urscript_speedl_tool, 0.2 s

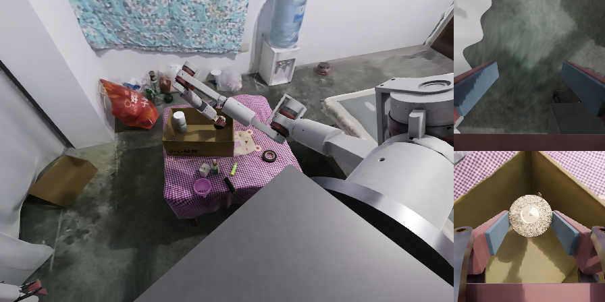R -35 687 711, 38 84 38, 71 1 -71, 54. L -608 824 40, 0 100 3, 75 -2 66, 78. Base. Head -42 51. Camera 781, 0 79 62, 100 0 0

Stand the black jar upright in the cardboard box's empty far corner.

speedl(in_tool([-0.027, 0.011, 0.180, -0.07, 0.02, -0.02]), a=5) # right
rq_move(118) # right
speedl(in_tool([0.000, 0.000, 0.000, 0.00, 0.00, 0.00]), a=5) # left
rq_move(0) # left
set_base([0.000, 0.000, 0.00])
set_head([0.00, 0.00])
